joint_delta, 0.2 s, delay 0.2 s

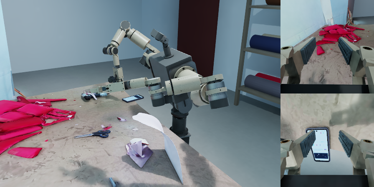R joints 55 57 112 101 -47 49 15, 347 -372 84, -11 8 -99, 23 -97 -10, 47. L joints -83 28 71 -102 -13 -24 -84, 664 359 362, 69 -67 -28, -72 -67 -18, 46. Base. Head -8 58. Camera 878 1623 808, -31 -89 -34, -94 33 0

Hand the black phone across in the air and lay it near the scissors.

R480323434445575583320501 L500500500500500500500499 B500500500 E500499
